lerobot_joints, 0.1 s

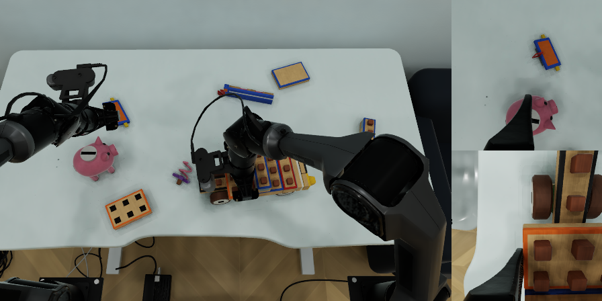R joints 44 122 -73 1 45 -55, 269 -33 84, 1 -2 -100, 99 15 0, 95. L joints -8 92 -46 32 21 -45, 365 290 192, 52 10 -85, 15 -99 -2, 78. Camera -3 6 854, 40 -1 -92, 0 -100 1
{"right_j1.pos": 44.4, "right_j2.pos": 122.3, "right_j3.pos": -73.5, "right_j4.pos": 0.9, "right_j5.pos": 45.5, "right_j6.pos": -55.3, "right_grip.pos": 95, "left_j1.pos": -8.1, "left_j2.pos": 91.9, "left_j3.pos": -46.4, "left_j4.pos": 31.9, "left_j5.pos": 21.1, "left_j6.pos": -45.3, "left_grip.pos": 78}

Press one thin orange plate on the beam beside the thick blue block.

{"right_j1.pos": 44.4, "right_j2.pos": 122.7, "right_j3.pos": -73.5, "right_j4.pos": 0.7, "right_j5.pos": 44.9, "right_j6.pos": -55.0, "right_grip.pos": 54, "left_j1.pos": -8.1, "left_j2.pos": 91.9, "left_j3.pos": -46.4, "left_j4.pos": 31.9, "left_j5.pos": 21.1, "left_j6.pos": -45.3, "left_grip.pos": 78}
